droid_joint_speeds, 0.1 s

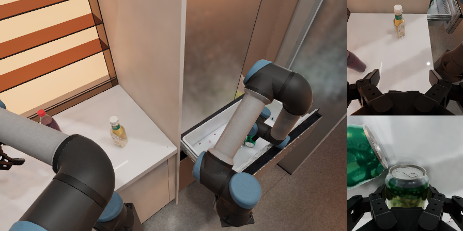R joints -225 -39 116 -153 -77 97, 456 -435 71, -1 33 -94, -59 76 27, 64. L joints -121 -102 106 -73 -123 123, 168 527 609, 33 -53 -79, -85 -53 0, 85. Camera -296 42 1312, 63 -7 -78, -11 -99 0

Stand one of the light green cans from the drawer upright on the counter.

[-0.02, -0.15, 0.02, 0.14, -0.01, -0.02, 0.47, 0.00, 0.00, 0.00, 0.00, 0.00, 0.00, 0.00]
